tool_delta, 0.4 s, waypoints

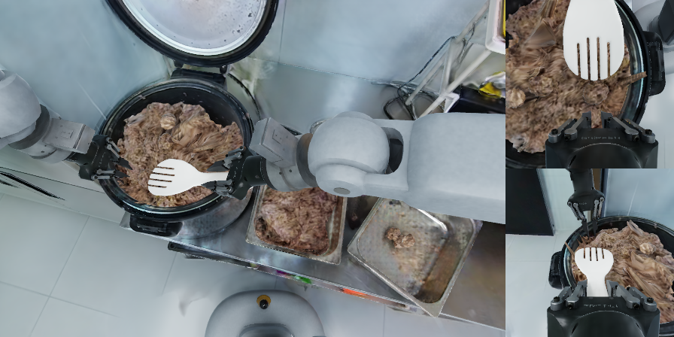R -90 504 203, -71 68 18, 25 0 97, 31. L -287 582 248, 20 97 11, -22 15 -96, 16. Camera 876, 0 91 40, 100 0 0

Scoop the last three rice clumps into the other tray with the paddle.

R491499507501499499469 L498501507500500500501
